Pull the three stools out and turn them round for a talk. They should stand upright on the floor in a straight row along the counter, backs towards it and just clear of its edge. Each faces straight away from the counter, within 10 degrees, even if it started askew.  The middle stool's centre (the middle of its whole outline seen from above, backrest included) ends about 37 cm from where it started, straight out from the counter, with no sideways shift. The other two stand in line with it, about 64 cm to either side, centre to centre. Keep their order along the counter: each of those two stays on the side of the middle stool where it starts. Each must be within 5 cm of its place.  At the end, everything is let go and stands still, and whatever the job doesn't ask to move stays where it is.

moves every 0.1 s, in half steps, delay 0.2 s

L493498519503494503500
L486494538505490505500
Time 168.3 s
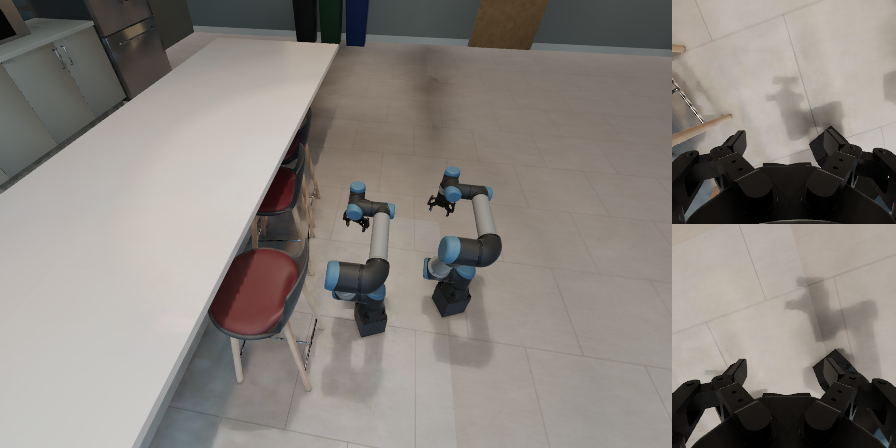C545 R646825586498600500588502453085 L526823556501600502588500453085

L471490571509480513500
L462490589510474515500
L450490619515464521500
L442490634519458522500
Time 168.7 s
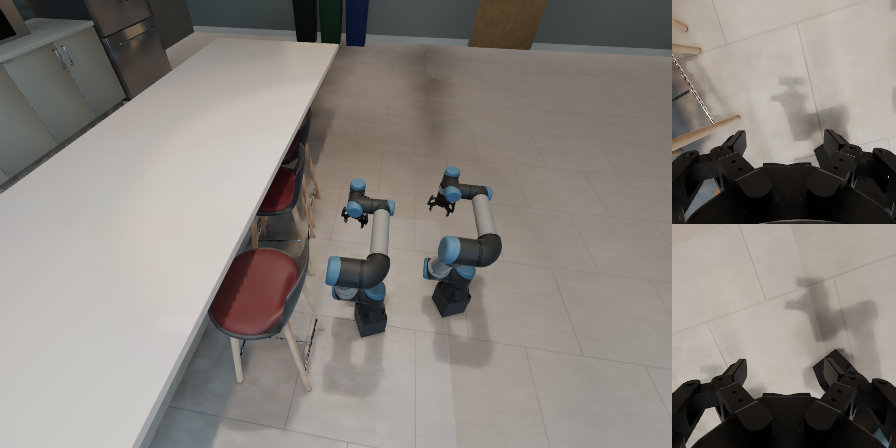C545 R646825586498600500588502453085 L522822567494600507592508463085

L435492644521456522500
L434496642523456523500
L431502643524456521500
L432506641524456521500
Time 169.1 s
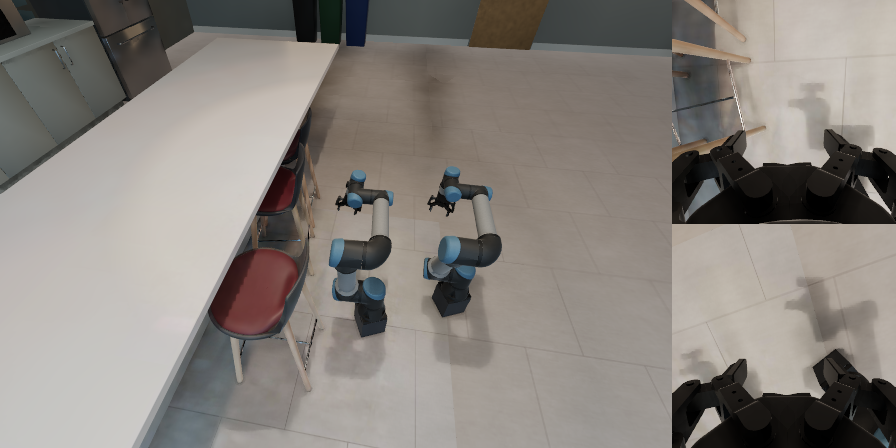C545 R646825586498600500588502453085 L512820589479597515597523487085

L430512641524458521500
L430518641525458521500
L426528638527458522500
L427534636530458520500
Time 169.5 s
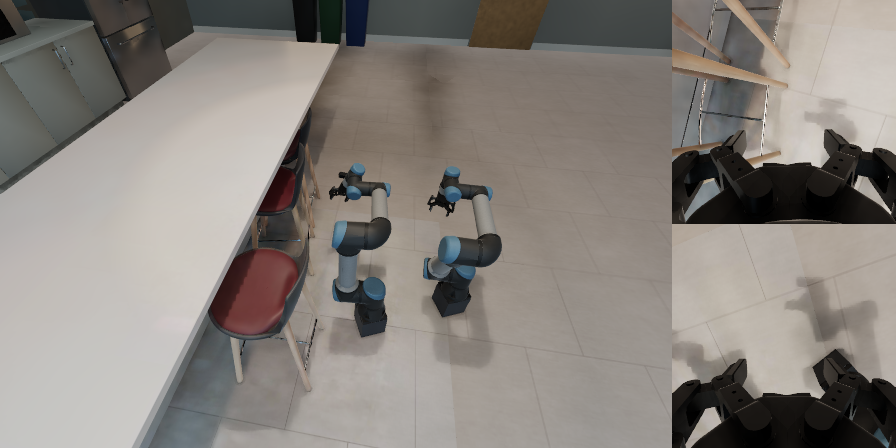C545 R646825586498600500588502453085 L500820616462590522592535518085

L426544632530458520500
L426550632532458521500
L424562625534458521500
L423568620536458522500
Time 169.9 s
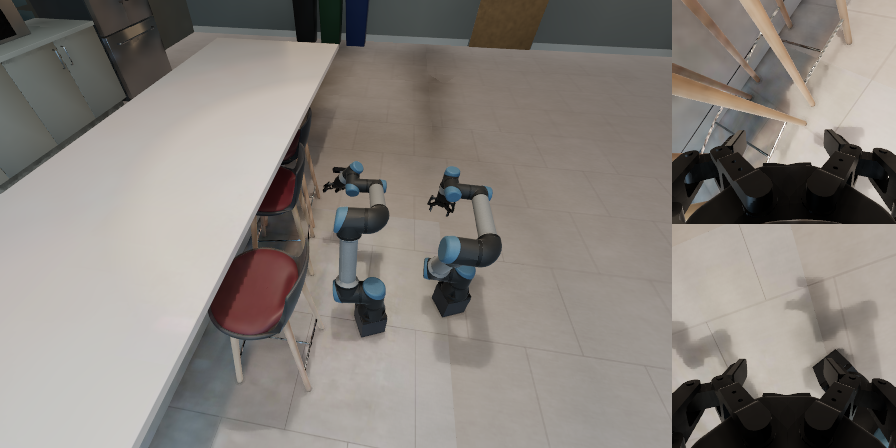C545 R646825586498600500588502453085 L487826641444579526578540548085

L423576612540458521500
L424580606542458521500
L427586590544460522500
L429588581543460524500
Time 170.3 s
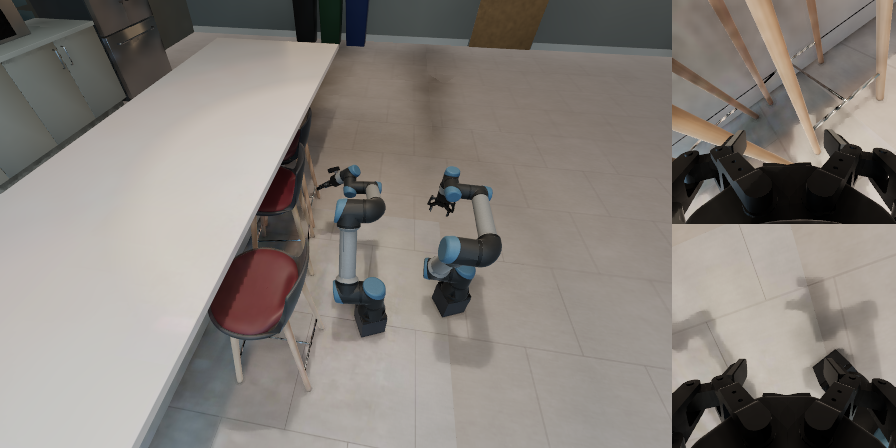C545 R646825586498600500588502453085 L473838664427563526556534576085

L442578557540468521500
L451568543535472517500
L467550522524482512500
L475540516518486509500
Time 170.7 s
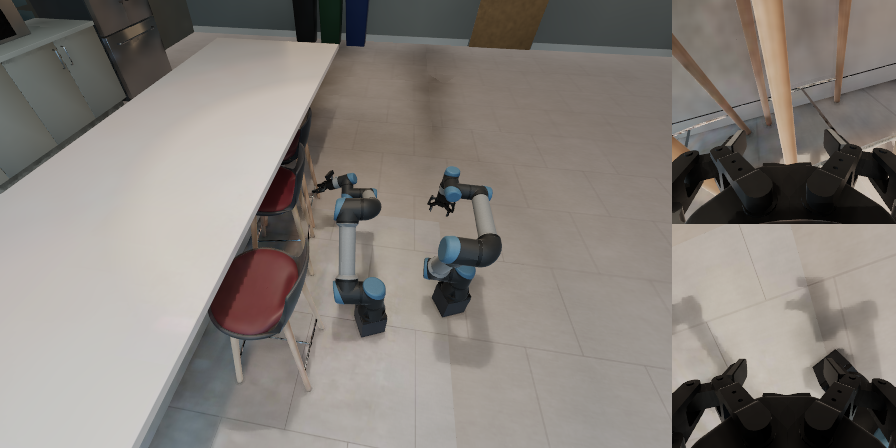C545 R646825586498600500588502453085 L462851678414545523533516593085

L486522505507494504500
L492514500
L497508497
L499506498
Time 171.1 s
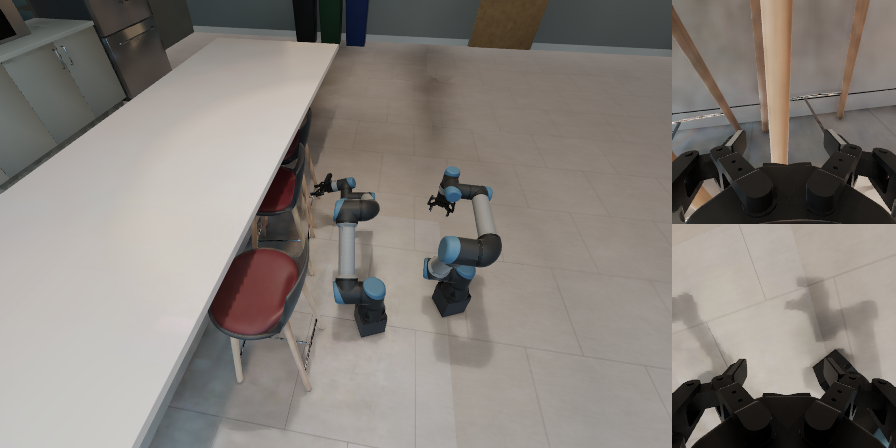C545 R646825586498600500588502453085 L458857681410539521525507596085

L499504498
L497506497
L497506497
L499506498
L499506498
L499506498
L499506498
L499506498
L499504498
L498504499
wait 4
L484510500
L468516502
L449526505
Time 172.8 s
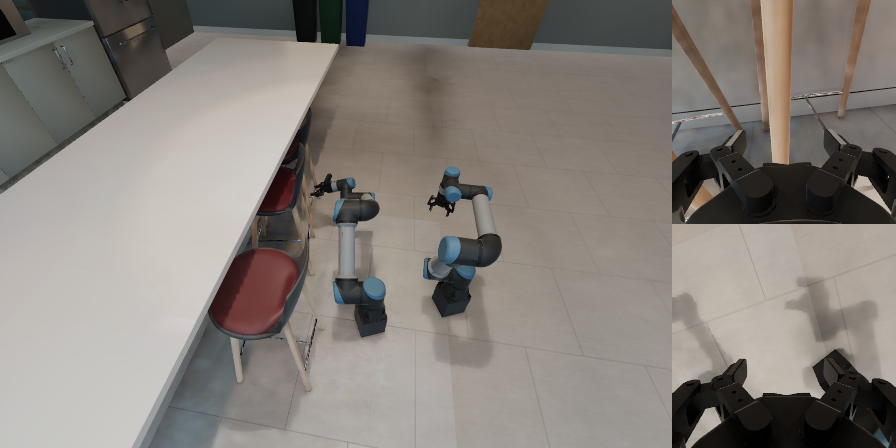C545 R646825586498600500588502453085 L458858680410539520525508597085

L440528509
L435530510
L441526511
L454522511502500501485
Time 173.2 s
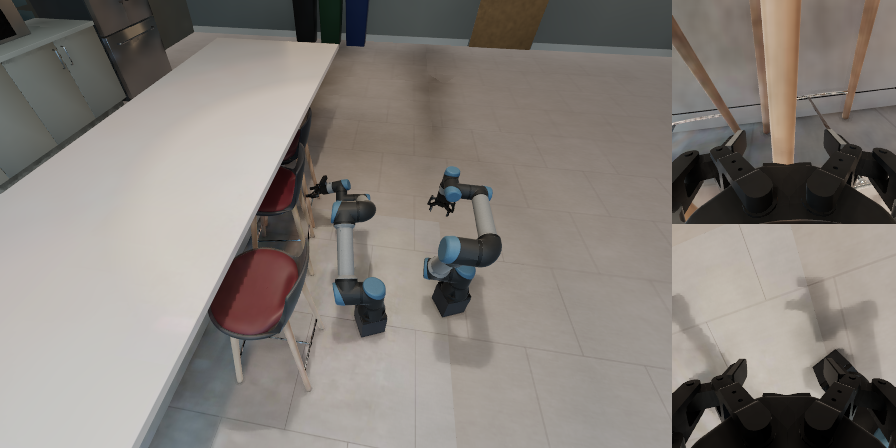C545 R646825586498600500588502453085 L448862681410539520525508597085

L462516511502500501485
L476510506502500501471
L484506504500500500484
L495502503500500500460
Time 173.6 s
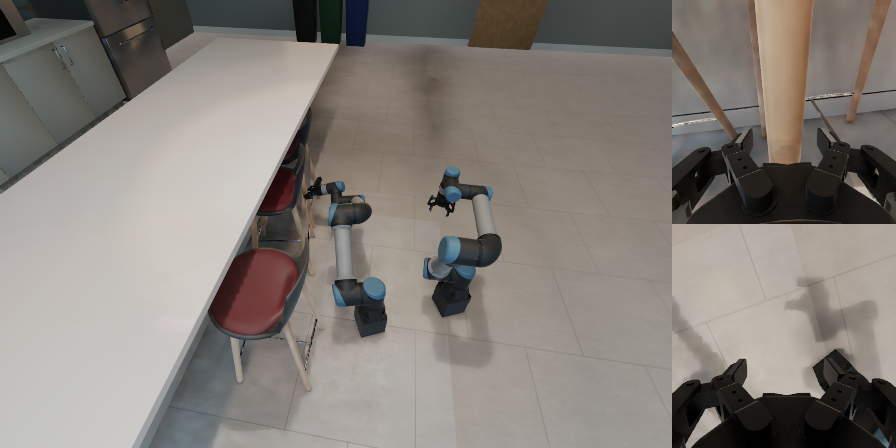C545 R646825586498600500588502453085 L440866683410538520525508597070

L497502503500500500460
L499500502500500500462
L500500500500500500476
L500500500500500500490
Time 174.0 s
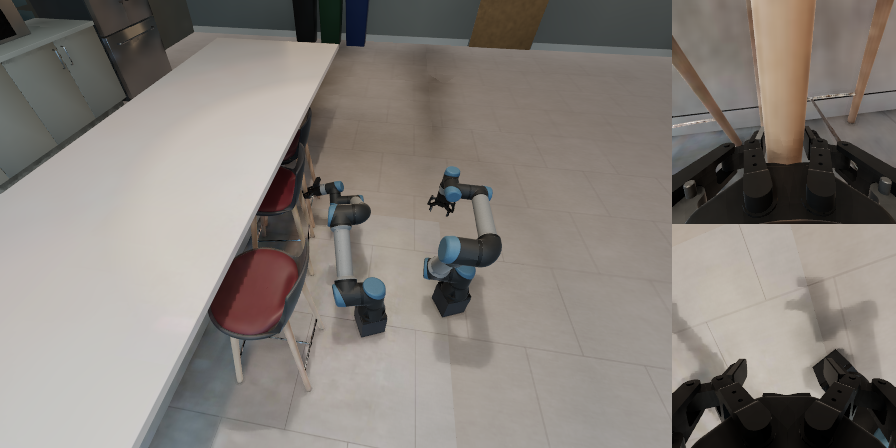C545 R646825586498600500588502453085 L439866683410538520525508597025

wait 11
L503498503
L505498505502502499500
L508498508
L512500509
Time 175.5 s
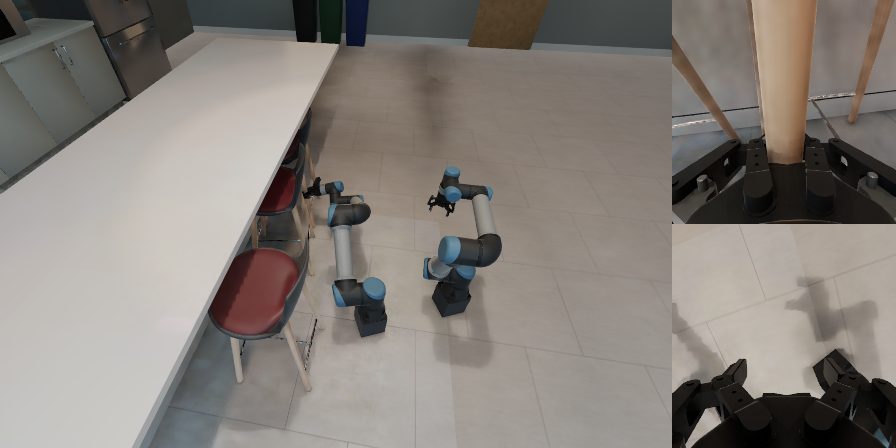C545 R646825586498600500588502453085 L439866683410538520525508597015

L516498510
L519498513500502500500
L524498519500504500500
L525498521501506498500
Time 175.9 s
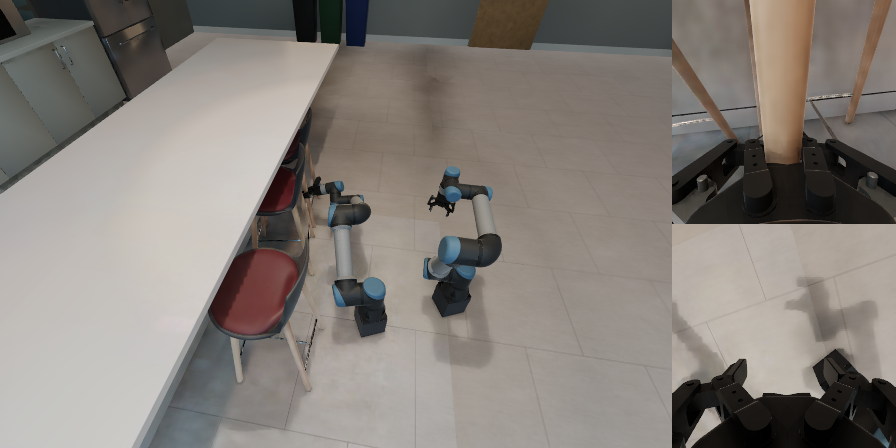C545 R646825586498600500588502453085 L439866684410538521525507597015

L531498525501506498500
L533498525
L536496530502506499500
L537496532502506499500
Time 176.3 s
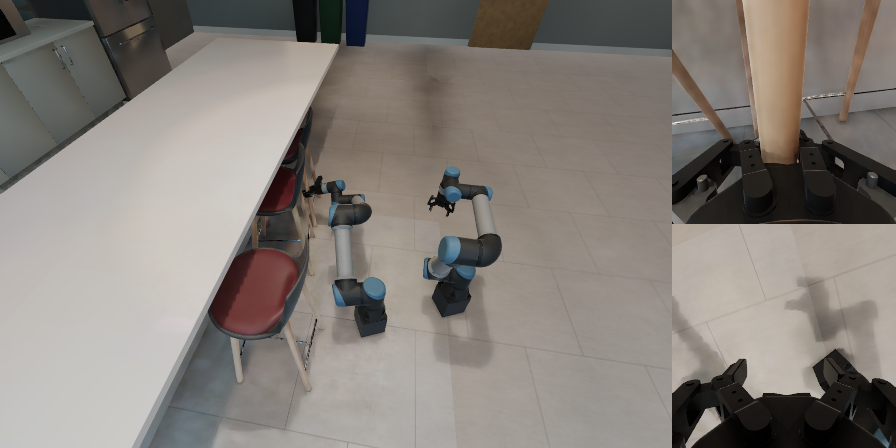C545 R646825586498600500588502453085 L442866687411539523527506596015

L537496532502508499500
L537496532502508499500
L535496532501508498500
L535498532501508498500
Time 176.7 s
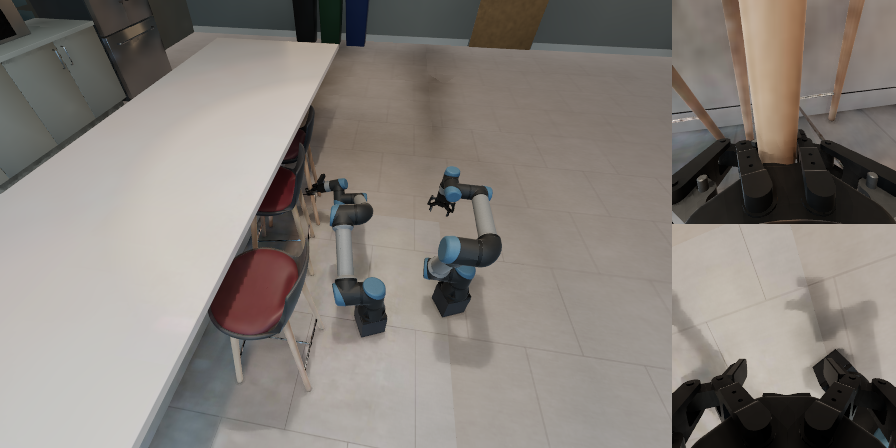C545 R646825586498600500588502453085 L448865693412539527531504595015

L535498532501508498500
L535500532502508499500
L535498532502508499500
L534500530502508499500
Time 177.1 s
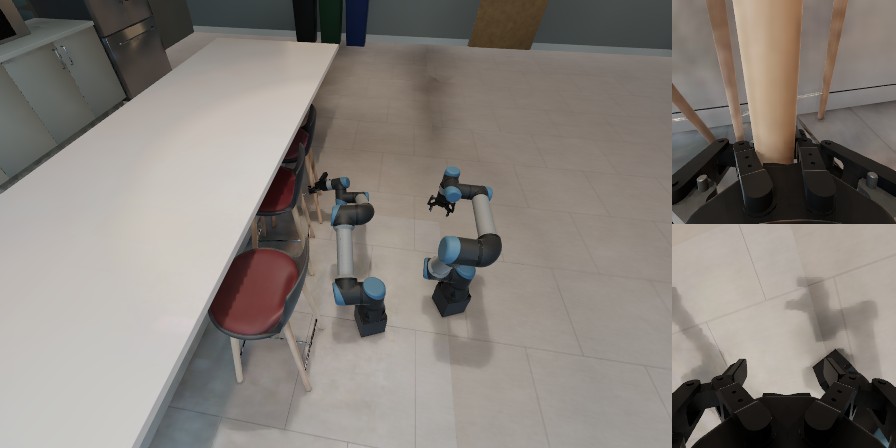C545 R646825586498600500588502453085 L452864697413540530534503594015

L532500529501508498500
L530500529501508498500
L530500529501508498500
L530500529502508499500
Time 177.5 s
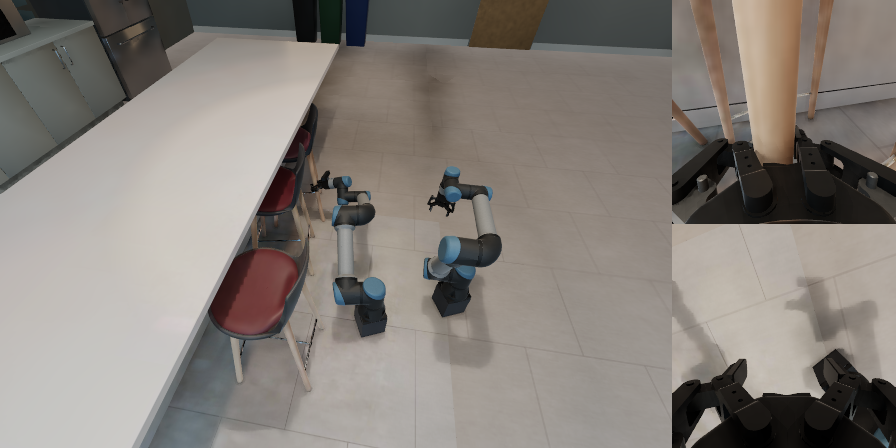C545 R646825586498600500588502453085 L456863702415540534538502593015

L530500529502508499500
L530498529501510498500
L530498527501510498500
L528500526501510498500
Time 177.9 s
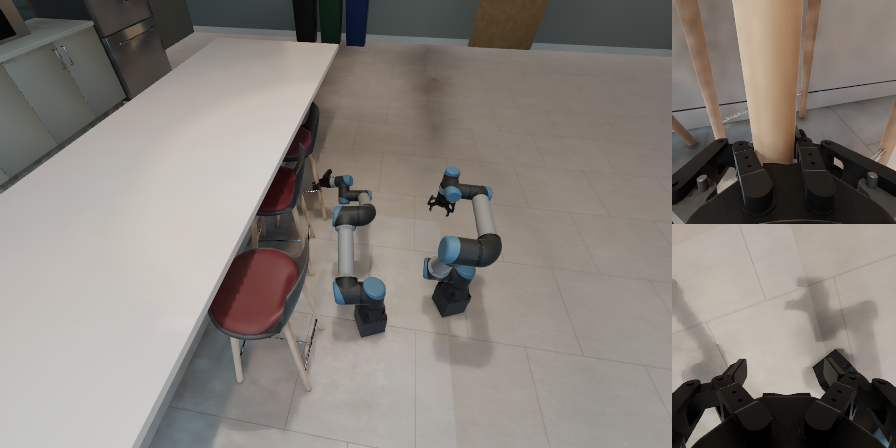C545 R646825586498600500588502453085 L459862706417540538542500591015

L528500526502508499500
L528500528502510499500
L528498526502510499500
L528498526502510501500
